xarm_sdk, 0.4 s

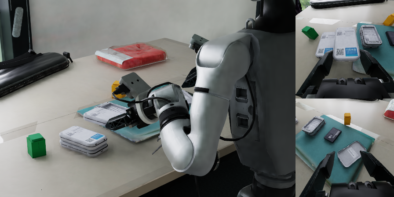R 333 -103 70, 64 47 -61, 58 -81 -2, 63. L 266 181 56, 84 22 -50, 24 -97 -1, 60. Camera -626 849 550, 71 -60 -37, -65 -76 0
right.set_servo_cartesian([333.2, -102.8, 69.6, -178.3, -52.3, 34.4])
right.set_gripper_position(655)
left.set_servo_cartesian([266.2, 181.1, 55.8, -179.1, -60.2, 13.3])
left.set_gripper_position(620)

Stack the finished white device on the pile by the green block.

right.set_gripper_position(656)
left.set_servo_cartesian([268.1, 216.5, 58.0, -179.4, -60.3, 13.4])
left.set_gripper_position(505)
